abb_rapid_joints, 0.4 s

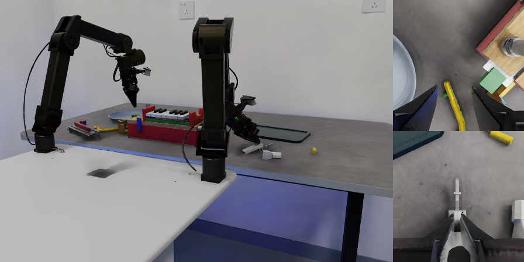R joints 15 74 26 -12 38 48, 278 -344 38, 51 -50 -70, -70 -71 0, 7. L joints -13 108 93 -65 4 36, 377 202 110, 11 -11 -99, -77 -64 -2, 38. Camera -817 -631 371, 88 40 -26, 41 -91 -1
T_ROB_R: MoveAbsJ [14.7,73.7,26.5,-12.1,37.7,48.0], vmax, fine, tool0;
T_ROB_R: g_MoveTo 6.6;
T_ROB_L: MoveAbsJ [-13.2,108.0,92.6,-65.3,3.9,36.1], vmax, fine, tool0;
T_ROB_L: g_MoveTo 37.9;

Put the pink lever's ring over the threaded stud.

T_ROB_R: MoveAbsJ [14.7,73.5,26.4,-12.3,37.5,48.0], vmax, fine, tool0;
T_ROB_R: g_MoveTo 0.0;
T_ROB_L: MoveAbsJ [-13.5,110.0,93.6,-61.0,-3.5,17.3], vmax, fine, tool0;
T_ROB_L: g_MoveTo 38.1;
